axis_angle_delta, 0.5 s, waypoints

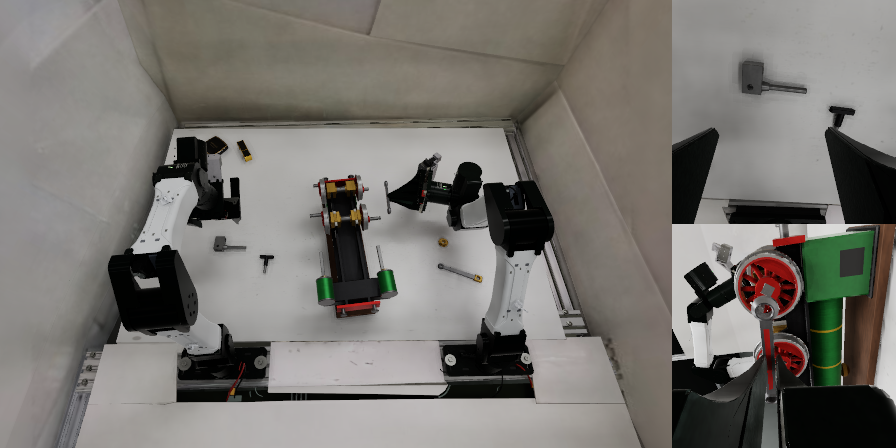R 397 -110 127, 25 97 -3, -11 0 -99, 8. L 320 335 141, 37 3 -93, 8 -100 0, 88. Camera -178 44 953, 51 0 -86, -1 -100 0

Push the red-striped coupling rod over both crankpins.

right position: -1.9 2.0 1.0; rotation: 0.09 -0.70 0.71 7.8; gripper: 0.0
left rotation: -0.99 -0.15 0.02 0.1; gripper: 8.9
